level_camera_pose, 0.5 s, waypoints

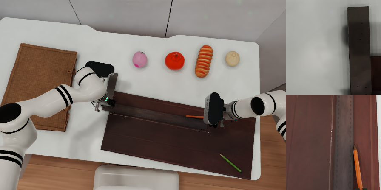R 252 915 139, -21 98 4, 15 0 99, 7. L -151 948 198, 0 100 1, 98 0 -19, 32. Camera 971, 0 97 24, 100 0 0
R563729285479598504515500599007 L462737300500600501598500481032

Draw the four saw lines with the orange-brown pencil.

R582728281480598503517500599000 L462737300500600501598501481000
